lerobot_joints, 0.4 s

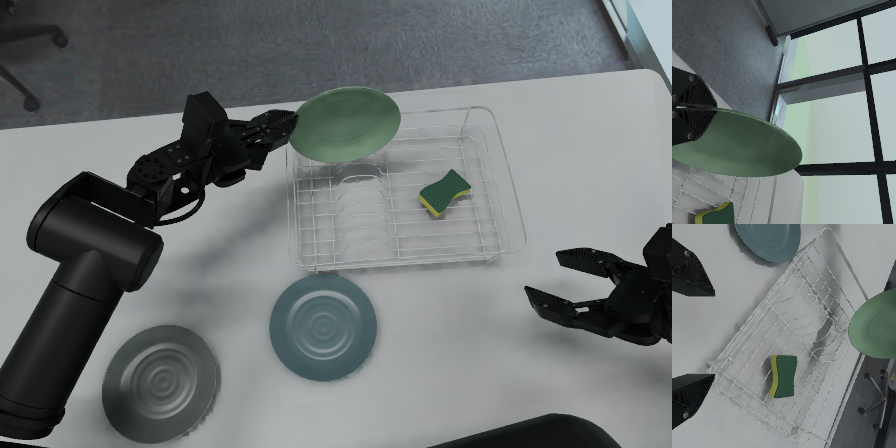R joints -25 -123 69 -147 -74 -5 -4, 312 -286 191, 58 41 -71, 57 -82 -1, 71. L joints -36 38 -36 -99 30 27 -27, 599 51 232, 56 -76 -32, -83 -54 -17, 3. Camera 153 44 819, 41 -6 -91, -15 -99 0
{"right_j1.pos": -25.0, "right_j2.pos": -122.7, "right_j3.pos": 69.3, "right_j4.pos": -146.7, "right_j5.pos": -74.2, "right_j6.pos": -5.4, "right_j7.pos": -3.6, "right_grip.pos": 66, "left_j1.pos": -36.4, "left_j2.pos": 37.8, "left_j3.pos": -36.2, "left_j4.pos": -99.4, "left_j5.pos": 30.0, "left_j6.pos": 26.8, "left_j7.pos": -27.4, "left_grip.pos": 3}

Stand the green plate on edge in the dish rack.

{"right_j1.pos": -25.0, "right_j2.pos": -122.7, "right_j3.pos": 69.3, "right_j4.pos": -146.7, "right_j5.pos": -74.2, "right_j6.pos": -5.4, "right_j7.pos": -3.6, "right_grip.pos": 67, "left_j1.pos": -37.5, "left_j2.pos": 36.2, "left_j3.pos": -39.6, "left_j4.pos": -97.6, "left_j5.pos": 25.7, "left_j6.pos": 23.3, "left_j7.pos": -28.4, "left_grip.pos": 0}
